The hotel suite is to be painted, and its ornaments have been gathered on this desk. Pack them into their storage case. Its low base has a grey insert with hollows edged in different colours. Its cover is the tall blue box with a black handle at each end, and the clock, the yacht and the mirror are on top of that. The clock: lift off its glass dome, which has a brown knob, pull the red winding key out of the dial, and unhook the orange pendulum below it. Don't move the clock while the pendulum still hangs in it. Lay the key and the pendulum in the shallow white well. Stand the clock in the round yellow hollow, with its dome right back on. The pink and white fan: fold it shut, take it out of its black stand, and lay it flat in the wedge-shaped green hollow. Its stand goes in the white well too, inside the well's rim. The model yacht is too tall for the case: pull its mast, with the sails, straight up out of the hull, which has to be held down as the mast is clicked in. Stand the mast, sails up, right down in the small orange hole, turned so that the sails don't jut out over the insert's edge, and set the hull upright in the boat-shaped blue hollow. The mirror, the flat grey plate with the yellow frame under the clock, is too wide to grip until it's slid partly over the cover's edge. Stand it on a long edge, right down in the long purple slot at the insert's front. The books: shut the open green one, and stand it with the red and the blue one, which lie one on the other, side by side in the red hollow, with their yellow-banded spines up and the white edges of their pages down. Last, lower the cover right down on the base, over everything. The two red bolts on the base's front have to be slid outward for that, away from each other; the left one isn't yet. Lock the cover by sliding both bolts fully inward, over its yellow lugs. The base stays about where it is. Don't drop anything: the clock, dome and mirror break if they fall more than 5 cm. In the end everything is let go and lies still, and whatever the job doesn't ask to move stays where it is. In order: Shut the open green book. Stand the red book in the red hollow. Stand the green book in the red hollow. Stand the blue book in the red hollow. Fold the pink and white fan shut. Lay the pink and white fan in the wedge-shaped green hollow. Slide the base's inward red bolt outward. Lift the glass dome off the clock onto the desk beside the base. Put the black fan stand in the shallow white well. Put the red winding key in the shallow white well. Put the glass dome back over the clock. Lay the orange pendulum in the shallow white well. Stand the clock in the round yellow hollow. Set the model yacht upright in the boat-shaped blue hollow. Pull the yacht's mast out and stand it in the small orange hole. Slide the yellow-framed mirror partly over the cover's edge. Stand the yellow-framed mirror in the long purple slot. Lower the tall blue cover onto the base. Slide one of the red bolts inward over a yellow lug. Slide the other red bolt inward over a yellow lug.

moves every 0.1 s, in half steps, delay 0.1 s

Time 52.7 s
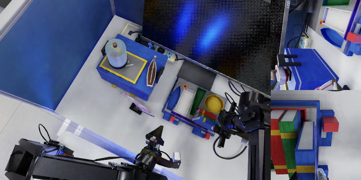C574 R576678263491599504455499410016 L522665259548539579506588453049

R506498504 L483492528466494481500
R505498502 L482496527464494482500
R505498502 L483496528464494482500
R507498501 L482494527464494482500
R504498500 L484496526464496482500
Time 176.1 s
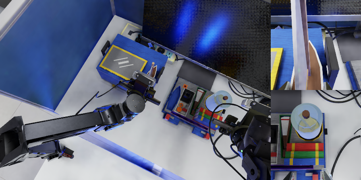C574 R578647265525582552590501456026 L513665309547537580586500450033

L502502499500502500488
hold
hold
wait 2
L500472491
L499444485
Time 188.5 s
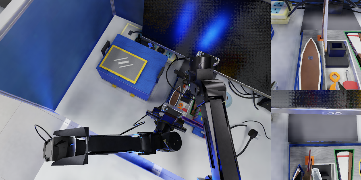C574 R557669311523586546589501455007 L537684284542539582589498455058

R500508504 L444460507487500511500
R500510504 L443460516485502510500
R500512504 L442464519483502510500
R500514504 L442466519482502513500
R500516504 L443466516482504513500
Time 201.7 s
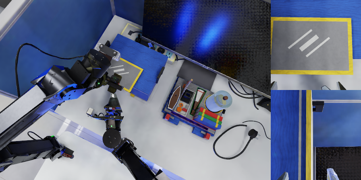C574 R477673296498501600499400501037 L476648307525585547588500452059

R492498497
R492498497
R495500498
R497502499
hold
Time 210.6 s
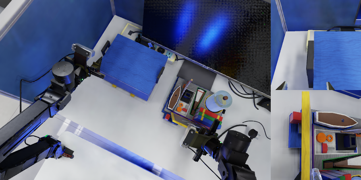C574 R552676260466575557540457581007 L461661333543537582589500454038

R498502496496500502494
R502502499493500503494
R504504503487500506494
R504504505484500508494
R508502507480500510494
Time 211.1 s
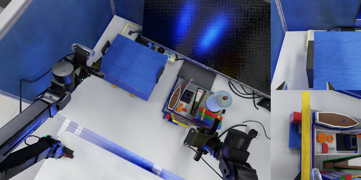C574 R552676261465576555540460582007 L461661333543537582589500454038

R511502508477500511494
R511502510477500511494
R509502509477500511494
R507502510477500511494
R507502510475500512494
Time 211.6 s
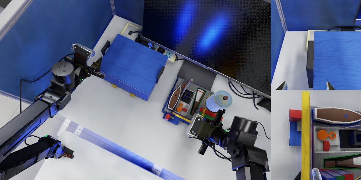C574 R555676265459581542544477587007 L461661333543537582589500454038

R505506511478500509494
R503508507480498505494
R501510506482500504494
R503510505483500502494
R503510507483500502494
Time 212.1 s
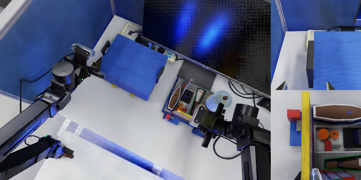C574 R557677269454583531545492589007 L461661333543537582589500454038

R503510507483500502494
R504508503488500499494
R502504499493500499494
R503502496
R503502496
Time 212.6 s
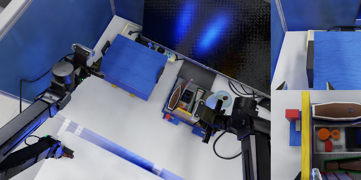C574 R557678270452584525545499589007 L461661333543537582589500454038

R503502496
R502504495
R502504495
R501502497
hold
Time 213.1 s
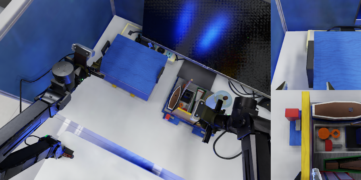C574 R557678270452585524545500589007 L461661333543537582589500454038

R500502496
R500502496
hold
hold
hold
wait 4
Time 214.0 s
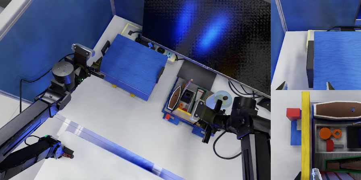C574 R557678270453585523544500590007 L461661333543537582589500454038

hold
R498506501
R497510504498500496494
R497510504
R497510504
R500508504
R498508505
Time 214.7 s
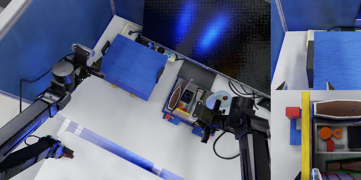C574 R557680270454586523544500590007 L461661333543537582589500454038

R499506503500500500524
R499504503500500500524
R498502505501500502516
R496500506
R496500506
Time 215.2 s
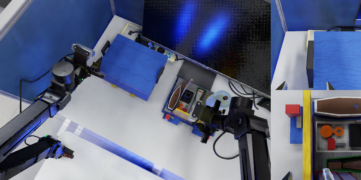C574 R557681270455587522544500590029 L461661333543537582589500454038

R496498506
R495498504
R497498504
hold
R511468495502502499500
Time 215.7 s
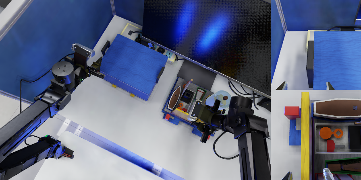C574 R556681270454586522544500590029 L461661333543537582589500454038

R522438490
R510436489504518503509
R493450490506530504509
R479468499507538505505
R478478509509542505500
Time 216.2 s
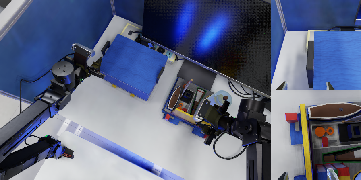C574 R557670269457585531555498583037 L461661333543537582589500454038

R479484512509544505500
R482486513510546502500
R485486514510546502500
R485484514510546502500
R485482516510546502500
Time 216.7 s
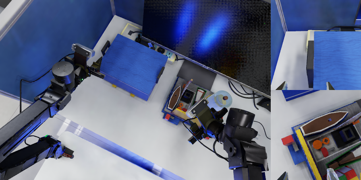C574 R550666271466580549579495561037 L461661333543537582589500454038

R485482516512548503500
R487482515512548503500
R487482515512548503500
R487480515512548503500
R488480512512548503500
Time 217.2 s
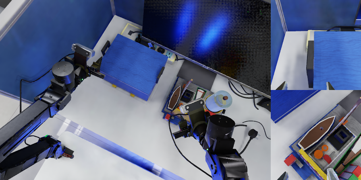C574 R544663273483575563595495532037 L461661333543537582589500454038

R488480512512548503500
R489480514512550503500
R490480516514550502500
R488480517514550502500
R485480525519548502500
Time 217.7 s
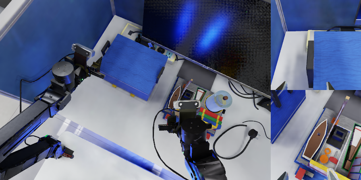C574 R537660275503571571600496499037 L461661333543537582589500454038

R481480529521548501500
R475484541524546499500
R469486551528546498500
R469492559530536494500
R470494563530528492500
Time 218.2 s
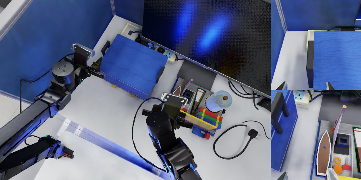C574 R528660283525561575595499469037 L461661333543537582589500454038

R474490561529522491500
R486486540522516494500
R493486532520514495500
R494486534519512493500
R491492531516510492500
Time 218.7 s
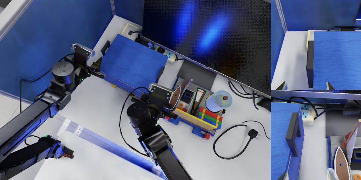C574 R521662294535549580591500459037 L461661333543537582589500454038

R492490526514510493500
R497486521513510494500
R499486516511508495500
R502488513511508495500
R502488513511508495500
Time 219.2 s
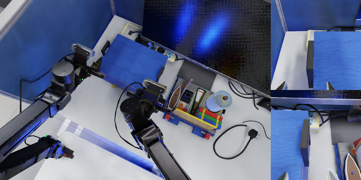C574 R518663299539544581590501457037 L461661333543537582589500454038

R501488515511508495500
R501488515511508495500
R504486509509508496500
R508486503507506497500
R509484500505506497500
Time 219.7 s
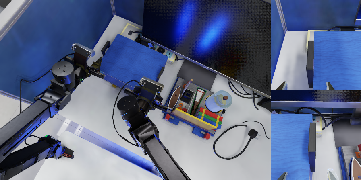C574 R516663302540540582590501456037 L461661333543537582589500454038

R509486500505506496500
R511488499505506496500
R510488497505506496500
R506490499
R504494498
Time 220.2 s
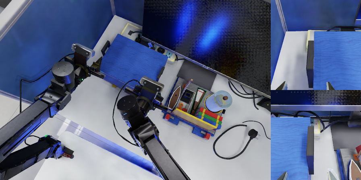C574 R517662302542538582589501454037 L461661333543537582589500454038

R502496499
hold
hold
hold
R514508524 L514512524
R526520550 L528522549
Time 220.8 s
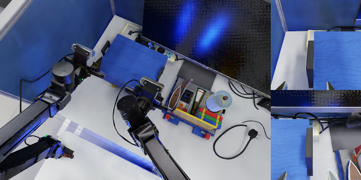C574 R517662302543537582589501454037 L461661333543537582589500454038

R520520541 L521514539
R516520539 L519506535
R512518548 L526508545504502498500
R515520546 L524512541
R514518533 L518506529
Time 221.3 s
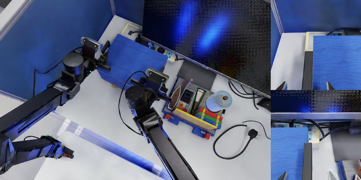C574 R523666312544537582588500453037 L466667343543538582588500453038

R502508523 L513500518
R500508518 L511500513
R500508513 L507498510
R500506509 L506498508
R497504508501498502462 L504498505500500500462
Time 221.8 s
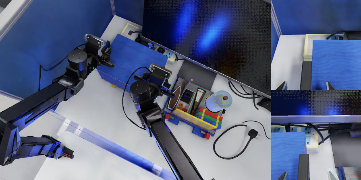C574 R525667316544537582588500453037 L469668347543537582588500453038

R496504506501498502462 L502496504500500500462
R498506505499498503477 L501498502500500500477
R502506504498500501490 L501500502500500500491
R500506504498498501490 L501500502500500500491
R499506503498498501490 L500500500500500500490
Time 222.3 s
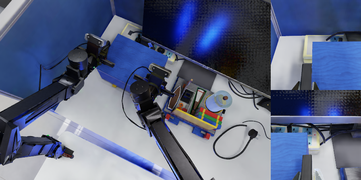C574 R525667316543537582588500453010 L469668347544537582588500453010

R499504503
R498504501
R496504502
R496504502
R496486497 L498482496
R497470493 L497466495
R502432486 L502428486
R509396478 L508392480
R516364472505504497490 L516364477506504495490
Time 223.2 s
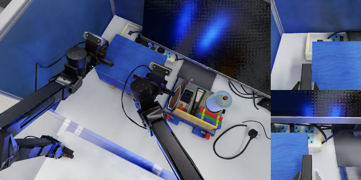C574 R525662316541540582589501455010 L468663345541541581589501454010

R517360470505504496490 L517360476506504495490
R520364468503504496490 L520364473505504496490
R521368465 L521368470505504496490
R539402461 L539402466505502496490
R557436457 L556436460
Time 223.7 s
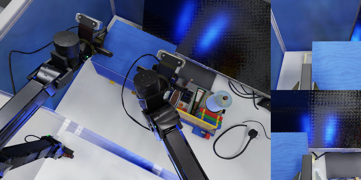C574 R528634311542539582589501454010 L472634341542539582589501454010

R563456461 L563454461
R567470463 L568466465
R571478463505502497490 L570476466505502496490
R572482465507500497490 L572480465504500494490
R547480477507500497490 L547480477505500496490
